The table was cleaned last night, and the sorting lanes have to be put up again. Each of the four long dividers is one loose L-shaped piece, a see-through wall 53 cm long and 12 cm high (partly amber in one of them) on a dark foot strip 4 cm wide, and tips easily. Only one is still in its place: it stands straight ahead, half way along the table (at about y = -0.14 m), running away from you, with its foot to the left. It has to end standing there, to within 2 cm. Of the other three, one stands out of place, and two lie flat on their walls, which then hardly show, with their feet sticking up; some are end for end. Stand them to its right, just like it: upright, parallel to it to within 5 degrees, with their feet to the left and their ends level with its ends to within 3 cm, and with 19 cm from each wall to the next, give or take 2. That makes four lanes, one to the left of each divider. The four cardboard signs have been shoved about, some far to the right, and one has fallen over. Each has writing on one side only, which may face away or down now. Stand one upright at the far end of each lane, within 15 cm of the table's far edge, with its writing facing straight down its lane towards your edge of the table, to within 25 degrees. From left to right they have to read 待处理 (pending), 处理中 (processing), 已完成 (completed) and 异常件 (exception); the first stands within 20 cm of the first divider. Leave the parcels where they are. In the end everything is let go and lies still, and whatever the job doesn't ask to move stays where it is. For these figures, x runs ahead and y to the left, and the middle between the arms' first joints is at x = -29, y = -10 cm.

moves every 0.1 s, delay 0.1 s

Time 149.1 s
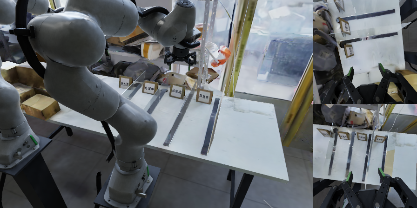C535 R530616482504592539599500490087e447541368 L418634557524597490463500407087e345540462

done
